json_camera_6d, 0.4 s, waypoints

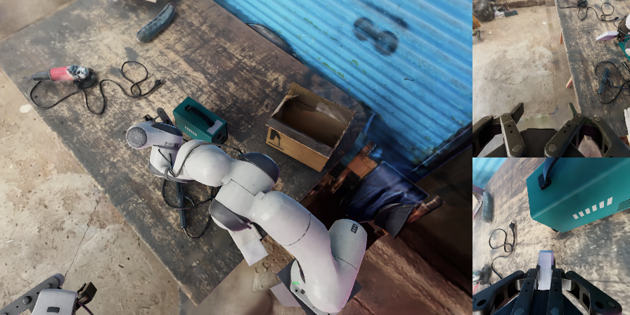R -338 -128 1295, -5 -17 98, 54 82 17, 20. L -416 352 742, -29 5 96, 80 -54 27, 85. Camera 1222, 0 -44 -90
{"right": {"position": [-0.338, -0.128, 1.295], "rotation": [0.840, -0.540, -0.054, 0.541, 0.824, 0.170], "gripper": 0.020}, "left": {"position": [-0.416, 0.352, 0.742], "rotation": [-0.530, -0.840, -0.115, 0.797, -0.540, 0.272], "gripper": 0.085}}

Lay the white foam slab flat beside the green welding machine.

{"right": {"position": [-0.342, -0.129, 1.294], "rotation": [0.838, -0.543, -0.053, 0.544, 0.822, 0.171], "gripper": 0.040}, "left": {"position": [-0.417, 0.353, 0.741], "rotation": [-0.532, -0.839, -0.115, 0.796, -0.542, 0.269], "gripper": 0.085}}
